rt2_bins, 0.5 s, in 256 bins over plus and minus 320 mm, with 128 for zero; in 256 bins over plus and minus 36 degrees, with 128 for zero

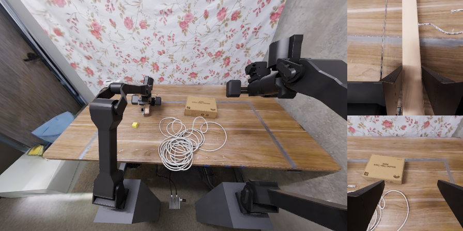R 353 -256 274, 73 -2 -68, -1 -100 2, 86. L 542 239 40, 53 23 -82, 14 -97 -18, 25. Camera -48 24 543, 69 3 -72, 3 -100 -1

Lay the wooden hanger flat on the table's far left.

0 128 128 128 128 128 128 0 128 128 124 128 128 128 255
